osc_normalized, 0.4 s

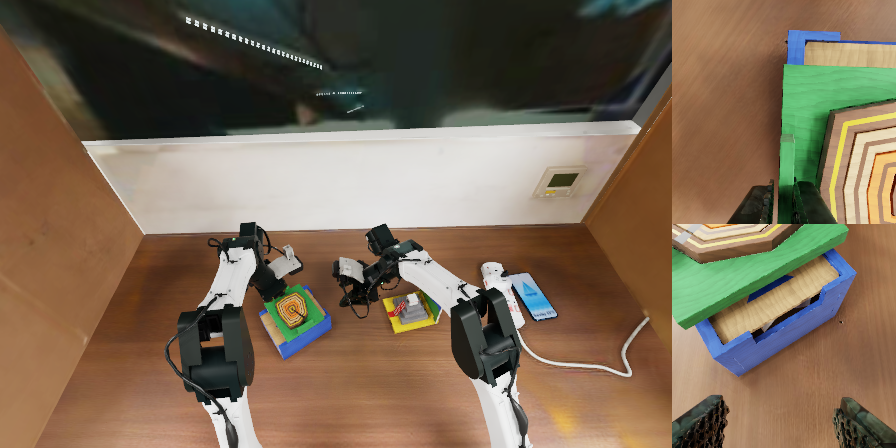R 424 69 114, -2 71 -71, 100 3 0, 50. L 430 247 118, 18 -25 -95, -82 -58 0, 6. Camera -49 68 882, 69 2 -72, 0 -100 -3

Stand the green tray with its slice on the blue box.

[0.000, 0.000, 0.000, 0.000, 0.000, 0.000, -0.15, -0.003, 0.002, -0.003, 0.000, 0.000, 0.000, 1.00]
